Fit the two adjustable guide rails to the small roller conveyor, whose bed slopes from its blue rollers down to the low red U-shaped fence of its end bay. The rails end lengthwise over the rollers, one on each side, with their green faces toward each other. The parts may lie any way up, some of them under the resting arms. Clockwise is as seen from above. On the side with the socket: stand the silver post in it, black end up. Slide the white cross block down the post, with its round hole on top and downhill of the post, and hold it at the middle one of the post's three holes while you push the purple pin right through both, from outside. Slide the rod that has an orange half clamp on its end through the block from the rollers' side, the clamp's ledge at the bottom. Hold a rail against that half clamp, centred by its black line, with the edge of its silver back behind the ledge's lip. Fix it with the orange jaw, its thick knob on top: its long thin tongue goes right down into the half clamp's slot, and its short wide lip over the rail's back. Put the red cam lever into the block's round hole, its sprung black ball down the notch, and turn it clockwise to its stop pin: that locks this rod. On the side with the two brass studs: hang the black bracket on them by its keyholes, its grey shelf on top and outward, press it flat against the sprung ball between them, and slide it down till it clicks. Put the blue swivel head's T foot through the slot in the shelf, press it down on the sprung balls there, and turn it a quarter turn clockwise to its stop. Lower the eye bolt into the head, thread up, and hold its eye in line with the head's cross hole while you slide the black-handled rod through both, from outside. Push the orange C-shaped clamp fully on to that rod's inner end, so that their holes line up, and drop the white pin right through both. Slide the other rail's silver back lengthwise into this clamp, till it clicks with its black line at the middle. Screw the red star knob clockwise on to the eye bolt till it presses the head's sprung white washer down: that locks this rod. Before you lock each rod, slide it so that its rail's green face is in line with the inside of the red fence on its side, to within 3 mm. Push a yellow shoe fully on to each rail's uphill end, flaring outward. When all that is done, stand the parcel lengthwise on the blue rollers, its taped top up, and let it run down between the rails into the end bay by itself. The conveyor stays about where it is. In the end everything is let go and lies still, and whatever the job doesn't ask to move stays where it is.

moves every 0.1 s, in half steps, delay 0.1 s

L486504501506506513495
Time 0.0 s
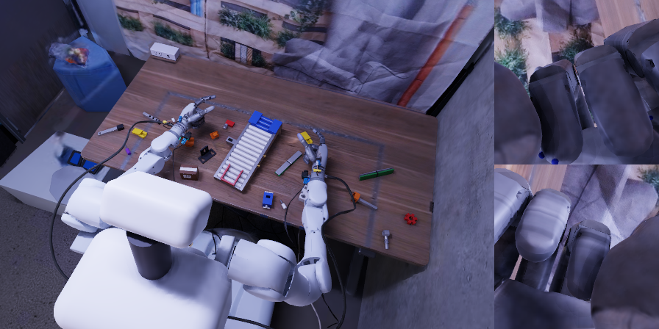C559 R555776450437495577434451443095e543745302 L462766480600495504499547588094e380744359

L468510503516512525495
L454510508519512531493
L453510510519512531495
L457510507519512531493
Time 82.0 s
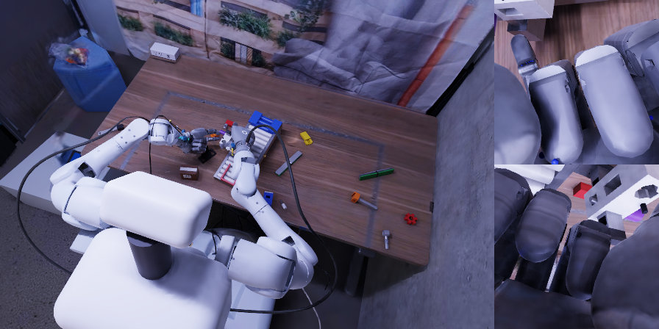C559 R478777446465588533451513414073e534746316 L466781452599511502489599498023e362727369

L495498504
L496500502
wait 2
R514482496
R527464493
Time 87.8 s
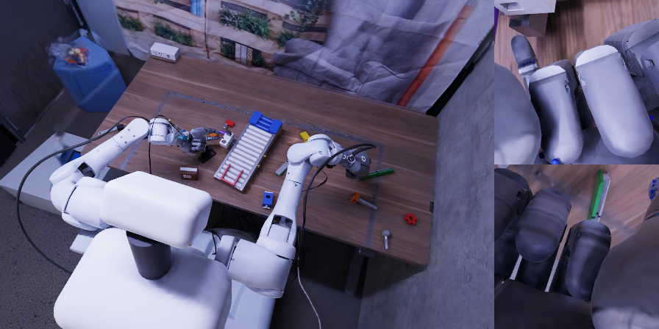C559 R596772410502598518405496531052e519743332 L466781453599512503488599498023e362727369

R494548439487518518500e439488525
R500546440488518516500
R503542446488514514500
R499530465492508509500
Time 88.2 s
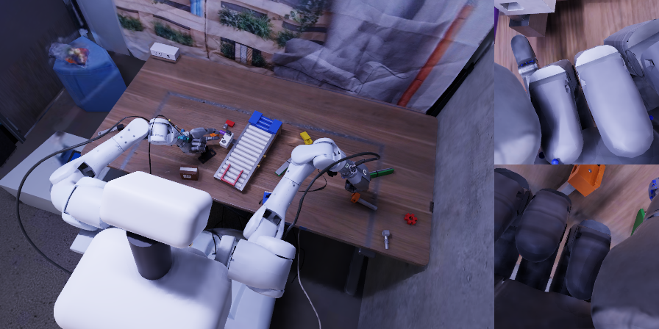C559 R596780398493599509410490543052e510741335 L466781453599512503488599498023e362727369

R509522480497504505500
R521518484e499496506
R524516486e501496507
R517514491
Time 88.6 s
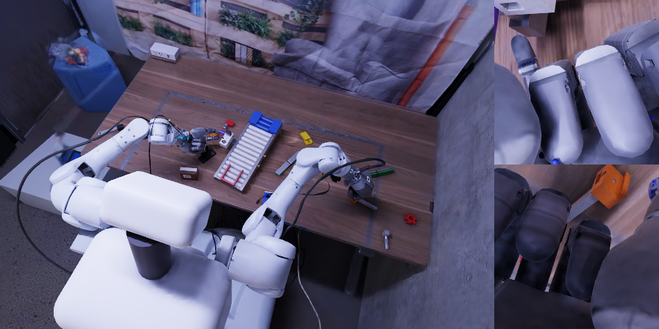C559 R599784393491599507412489545052e509741336 L466781453599512503488599498023e362727369

R514510492499502502500
R513508494
R512508495
R512510495
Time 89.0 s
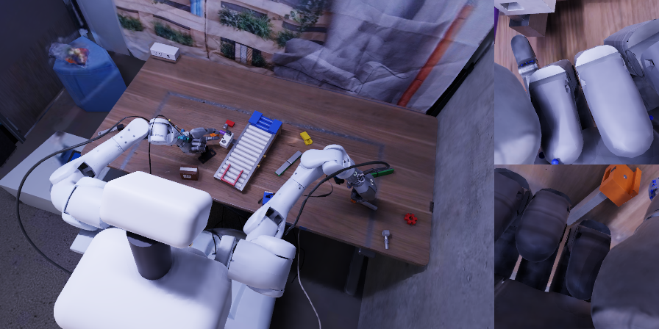C559 R602786392490599506412488546052e510740337 L466781453599512503488599498023e362727369

R511510493
R507508495
R504506498
R500506500
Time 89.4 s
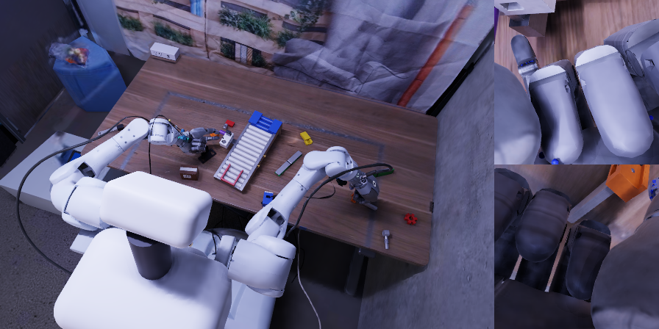C559 R604786391490599507412488547052e511741336 L466781453599512503488599498023e362727369

R498504499
hold
Re494496506
R497504501e494496506
hold
